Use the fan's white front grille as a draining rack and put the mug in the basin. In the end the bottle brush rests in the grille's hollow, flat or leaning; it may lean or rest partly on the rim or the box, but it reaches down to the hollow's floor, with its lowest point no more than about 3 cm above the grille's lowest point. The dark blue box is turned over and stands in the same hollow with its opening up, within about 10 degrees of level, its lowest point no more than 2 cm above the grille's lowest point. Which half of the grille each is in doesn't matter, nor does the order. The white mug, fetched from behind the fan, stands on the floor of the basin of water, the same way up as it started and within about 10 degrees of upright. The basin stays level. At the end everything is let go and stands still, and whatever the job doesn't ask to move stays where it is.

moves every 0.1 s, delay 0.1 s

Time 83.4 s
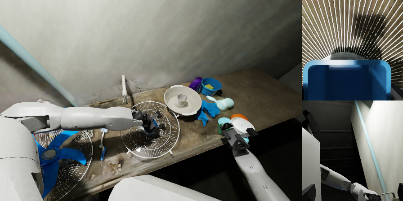C552 R600620292443419512494519598089e619636182 L501672320536592518546499411073e380588290 E515552

L501497505
L501499504
hold
hold
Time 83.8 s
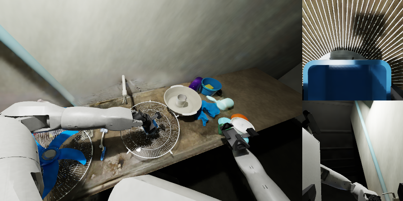C552 R600620292443419512494519598089e619636182 L502671321536591519546500411073e380588290 E515552

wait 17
L499501502
L499501505
L499501507
L499501507
L500503504
L500506501
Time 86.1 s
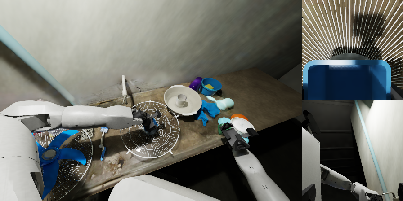C552 R600620292443419512494519598089e619636182 L501671324536591519547500412073e381588290 E515552

L500507499
L500508498
L500508498
L500509498
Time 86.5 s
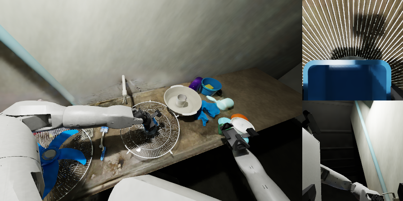C552 R600620292443419512494519598089e619636182 L502671325537591520547501412073e381588291 E515552

L499509497
L499509497
L499509497
L500510496
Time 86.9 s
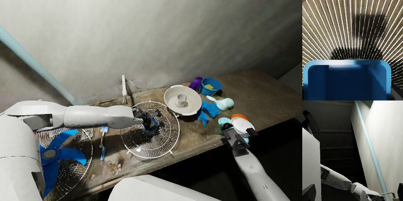C552 R600620292443419512494519598089e619636182 L502673326537591521547501412073e382589291 E515552

L500510496
L499510496
L500500500
L500500500500500500490
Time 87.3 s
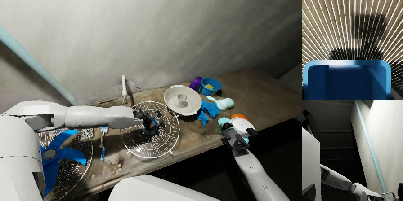C552 R600620292443419512494519598089e619636182 L502674326537590521546501411073e382589291 E515552

hold
L499503497
L499503498499500500518
L499504498500500500518
L499503498500500500517
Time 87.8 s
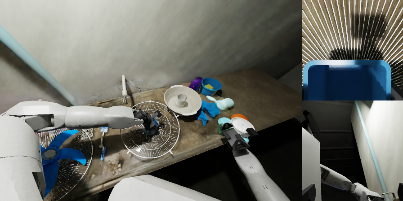C552 R600620292443419512494519598089e619636182 L502674326538590521547501412088e382589291 E515552

L498503497
L498503498
L498504498
L499503498
L498503498
L498503498
L498503498
L499504498
L499504497
L499503498
L499502499
L499502499
L499502499
L499502499
L500502499
L500502499
L500502500
L500502500
L499502500
L499502500
L500502500
L500502500
L500502499
L500502500
L500502500
L499502500
L499502500
L500502500
L500502500
L500485500
L499468500
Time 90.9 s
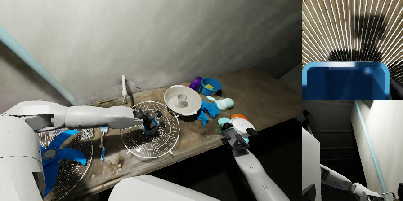C552 R600620292443419512494519598089e619636182 L503673325538591520546500411089e381588291 E515552

L499458500
L497455505
L483469499501495501500
L470483492500490501500
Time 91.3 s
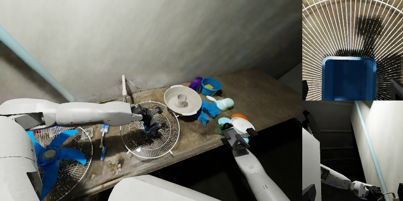C552 R600620292443419512494519598089e619636182 L500655325537590523550501413089e377583288 E515552

L474495494500492501500
L471504489498492500500
L469504489499489500500
L463504485499488500500
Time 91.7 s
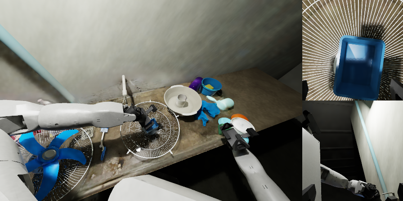C552 R600620292443419512494519598089e619636182 L490654321535590527560501420089e369577281 E515552

L459505487499488501500
L459505487499487501500
L461505486499488501500
L462505486499488501500
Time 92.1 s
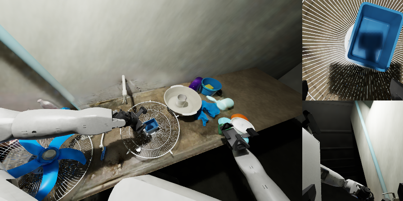C552 R600620292443419512494519598089e619636182 L475654317529590532573501431089e361570270 E515552

L461505486499487501500
L461504487499488500500
L460504486499488500500
L459504487499487501500
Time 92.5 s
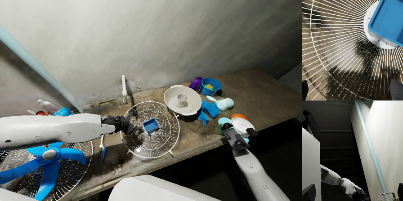C552 R600620292443419512494519598089e619636182 L461655313524590536583500444089e355562259 E515552

L461504487499487501500
L461504487499488501460
L460504487499488501460
L460504488499487501470
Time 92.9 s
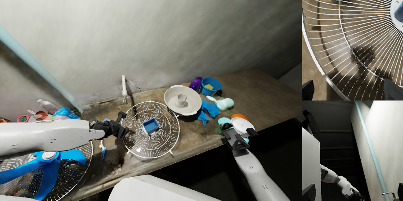C552 R600620292443419512494519598089e619636182 L447656308517590540591500459050e351553249 E515552

L461503489498487501491
L461503489498487501500e497472481
L461503490498487500500e498471483
L457505487497486500500e499469482
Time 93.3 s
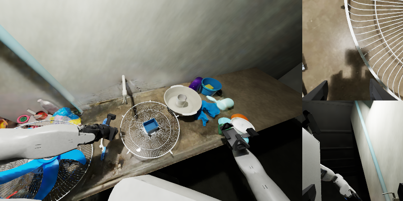C552 R600620292443419512494519598089e619636182 L435655306512591541596499474045e350543241 E515552

L452507483496485501500
L455505487497486503500
L474503494499492502500
L481501497500494500500
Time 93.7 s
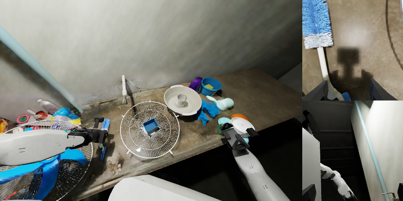C552 R600620292443419512494519598089e619636182 L421657301504592539599500489045e350535235 E515552

L482502497500494500500
L479502495499493501500
L481502496499494501500e502489498
L486502498499495500500e502490501
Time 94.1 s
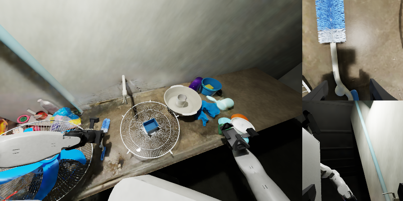C552 R600620292443419512494519598089e619636182 L416656301502592539600499496045e350532233 E515552

L488504495499496501500
L489505493498497501500
L491502497499497500500
L490502497499497500500
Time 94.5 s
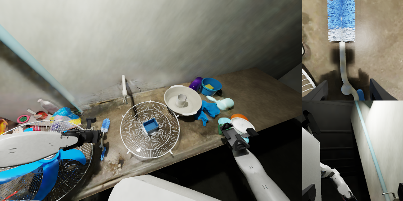C552 R600620292443419512494519598089e619636182 L413657300501592539600500499045e350530233 E515552

L490502497499497501500
L493502498
L496502499
L497503499
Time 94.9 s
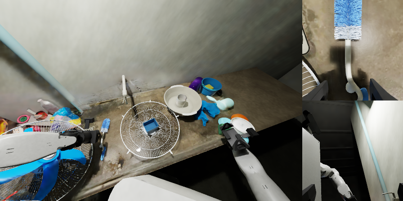C552 R600620292443419512494519598089e619636182 L411657299499593538600500502045e351529232 E515552

L497502499
L497502499
L498502499
L498503499
L498503499
L498502499
L498502499
L498502499
L498502499
L498502499
L498502499
L498502499
L499502499
L499502500
L500502500
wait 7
L500515506
L500529512501500499500
L501529511
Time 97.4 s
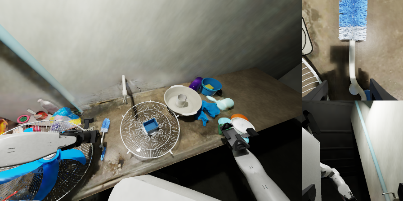C552 R600620292443419512494519598089e619636182 L409663302498592538600501503045e350533235 E515552

L504528510
L504527511
L500525511
L504523505
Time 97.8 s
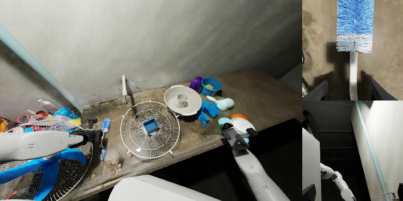C552 R600620292443419512494519598089e619636182 L409672305499592538600500503045e350541241 E515552

L504519503
L502517501
L502511501
L503509501
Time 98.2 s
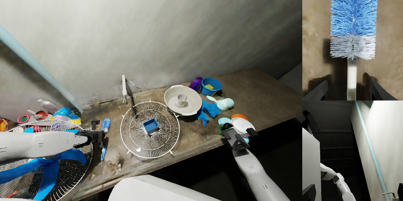C552 R600620292443419512494519598089e619636182 L409677306499592538600500503045e350546244 E515552

L502509502
L502510501
L502510500
L502509501
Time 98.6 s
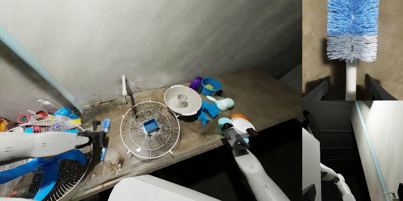C552 R600620292443419512494519598089e619636182 L409680306499592538600500503045e350548245 E515552

L502509501
L503506501
L502503501
L501502501
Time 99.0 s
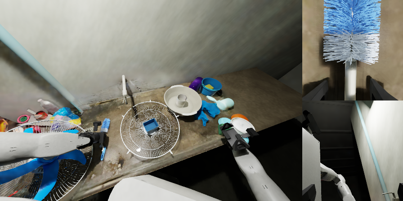C552 R600620292443419512494519598089e619636182 L409682306499592538600500503045e351549246 E515552

L501502501
L501501501
L502501501
L502501501
hold
L501501501
L501502501
L501502501
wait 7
L500501500500500500460
L500501500500500500460
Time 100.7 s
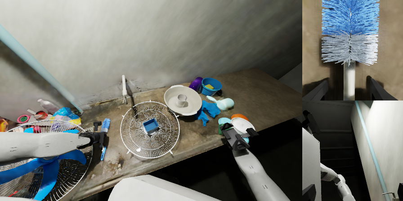C552 R600620292443419512494519598089e619636182 L410682306499592539600500502031e351549246 E515552

L500501500501500500469
L500501500501500500489
L500501499500500500490
L500501499500500500490
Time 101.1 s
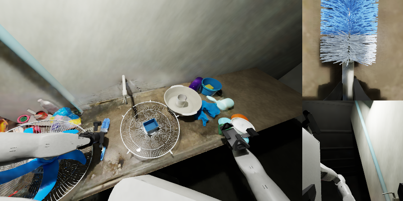C552 R600620292443419512494519598089e619636182 L410682306499592539600500502011e350548246 E515552

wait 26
L500489500
L500476500
L501467500
L501465503
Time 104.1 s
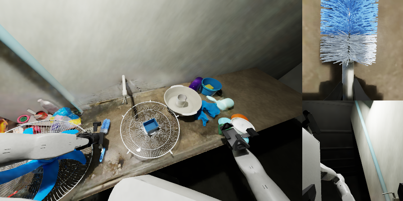C552 R600620292443419512494519598089e619636182 L411674304500593538600500502011e350544243 E515552

L518465501499508501490
L534466498498515501490e501485499
L543467496498518501490e502490505
L546468492497518501490
